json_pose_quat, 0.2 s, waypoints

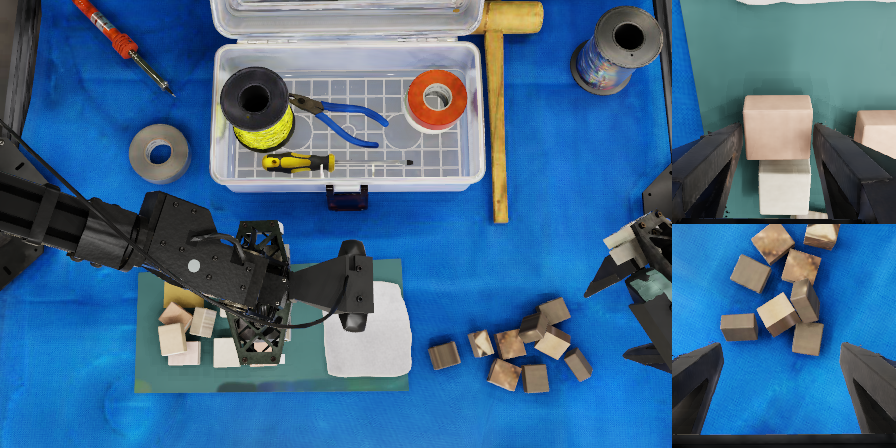R -121 -264 149, -24 40 -88, 86 51 0, 61. L -94 90 25, 0 -2 -100, -100 -4 0, 33. Camera -159 6 785, 20 1 -98, 1 -100 -1
{"right": {"position": [-0.121, -0.264, 0.149], "rotation": [0.211, -0.479, -0.844, -0.118], "gripper": 0.061}, "left": {"position": [-0.094, 0.090, 0.025], "rotation": [0.007, 0.722, -0.692, 0.005], "gripper": 0.033}}

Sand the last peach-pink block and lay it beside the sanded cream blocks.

{"right": {"gripper": 0.062}, "left": {"position": [-0.097, 0.090, 0.025], "rotation": [0.006, 0.720, -0.694, 0.004], "gripper": 0.000}}
